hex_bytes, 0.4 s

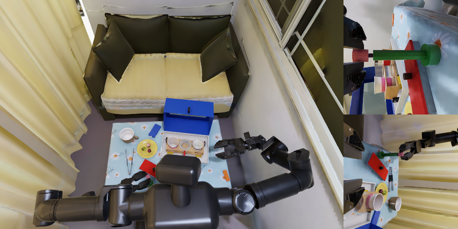R 271 1140 486, -94 32 -8, -9 -1 100, 36. L -139 1237 358, 78 36 51, -54 -1 84, 23. Camera 1392, 1 84 55, 100 -1 0

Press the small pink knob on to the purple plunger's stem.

8008008008008008009048528018228027F77FEE49
